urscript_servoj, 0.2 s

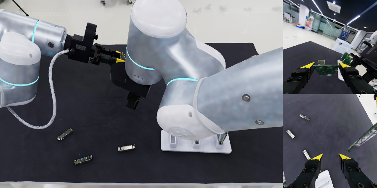R joints 54 -54 -23 115 -40 60 2, 587 27 141, 28 16 -95, 89 -42 19, 41. L joints 25 -46 -24 92 -10 43 82, 711 71 203, -3 -93 -36, -94 -10 34, 63. Camera 110 12 696, 67 0 -74, -4 -100 -3
servoj([0.9468, -0.9351, -0.4040, 1.9986, -0.6917, 1.0401, 0.0298]) # right
rq_move(132) # right
servoj([0.4396, -0.8068, -0.4185, 1.6093, -0.1754, 0.7465, 1.4314]) # left
rq_move(66) # left

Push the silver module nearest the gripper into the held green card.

servoj([0.9104, -0.9679, -0.3331, 1.9691, -0.6683, 0.9740, -0.0747]) # right
rq_move(128) # right
servoj([0.4935, -0.7676, -0.4605, 1.6710, -0.1493, 0.7712, 1.5776]) # left
rq_move(114) # left
